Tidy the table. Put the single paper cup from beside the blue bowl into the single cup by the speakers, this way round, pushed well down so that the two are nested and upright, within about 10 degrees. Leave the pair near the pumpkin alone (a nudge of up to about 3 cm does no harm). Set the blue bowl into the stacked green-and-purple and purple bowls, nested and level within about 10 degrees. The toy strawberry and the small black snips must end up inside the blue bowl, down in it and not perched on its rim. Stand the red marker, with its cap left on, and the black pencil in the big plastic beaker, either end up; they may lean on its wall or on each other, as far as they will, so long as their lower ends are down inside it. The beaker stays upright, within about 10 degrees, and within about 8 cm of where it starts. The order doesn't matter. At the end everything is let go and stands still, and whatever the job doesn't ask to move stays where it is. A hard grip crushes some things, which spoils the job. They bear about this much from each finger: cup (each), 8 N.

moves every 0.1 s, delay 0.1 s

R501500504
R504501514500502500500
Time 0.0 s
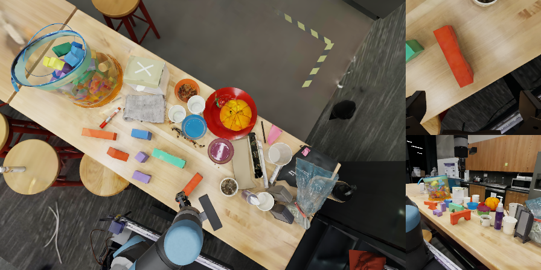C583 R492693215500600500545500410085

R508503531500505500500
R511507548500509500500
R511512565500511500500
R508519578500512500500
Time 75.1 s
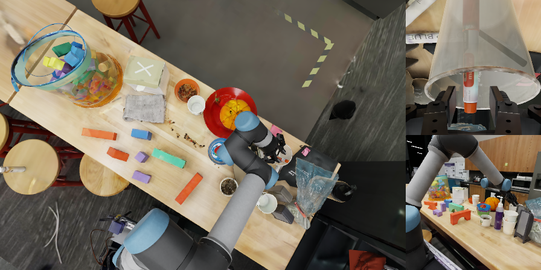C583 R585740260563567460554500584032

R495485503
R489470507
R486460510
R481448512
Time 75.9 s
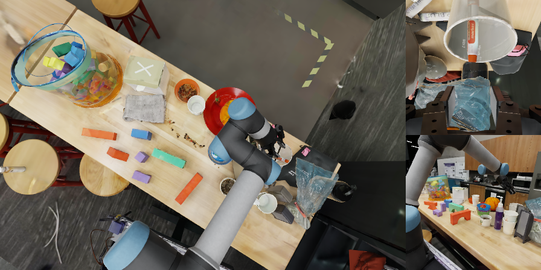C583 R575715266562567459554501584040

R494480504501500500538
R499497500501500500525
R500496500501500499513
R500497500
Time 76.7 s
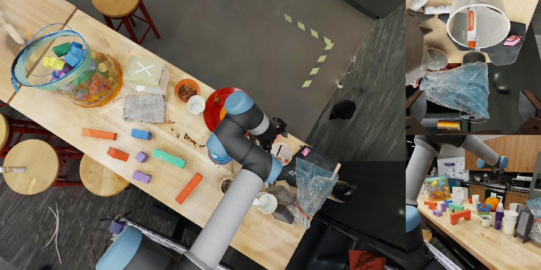C583 R573708267563567460554500584085

hold
hold
hold
hold
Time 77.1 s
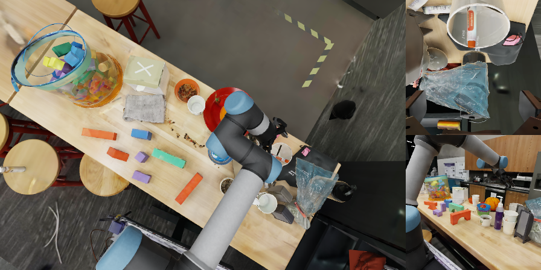C583 R573708267563567460554500584085

hold
hold
hold
hold
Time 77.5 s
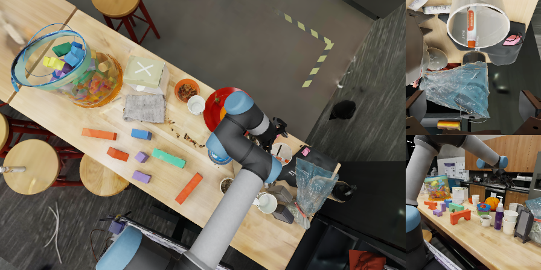C583 R573708267563567460554500584085

hold
hold
hold
hold
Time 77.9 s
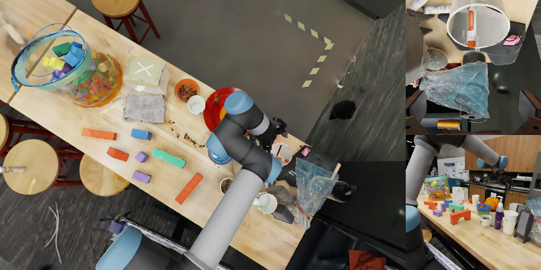C583 R573708267563567460554500584085

done
